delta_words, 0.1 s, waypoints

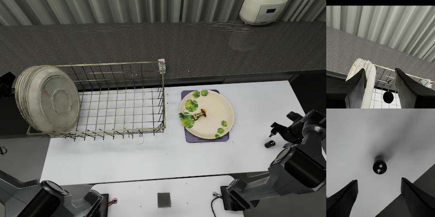R 527 759 238, 2 100 1, 70 0 -71, 64. L -486 411 319, 0 29 96, 95 -31 10, 46. Camera 865, 0 88 47, 100 0 0

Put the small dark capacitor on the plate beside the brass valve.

R right 1 down 1 away 1 cw 1 tipleft 1 open 1 L right 1 tipright 1 open 1
